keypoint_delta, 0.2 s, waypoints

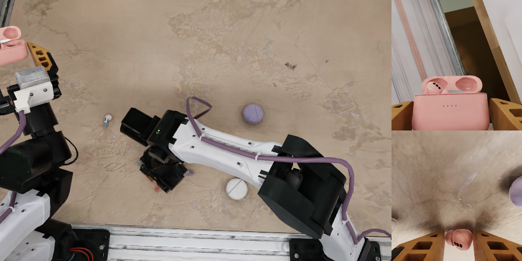R -81 789 135, -22 94 -26, 77 0 -64, 22. L -302 484 290, -35 -42 84, 81 31 50, 60. Camera 802, 1 95 31, 100 -1 0

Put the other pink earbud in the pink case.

R501469499507501495500500501 L500500500495498497506502503
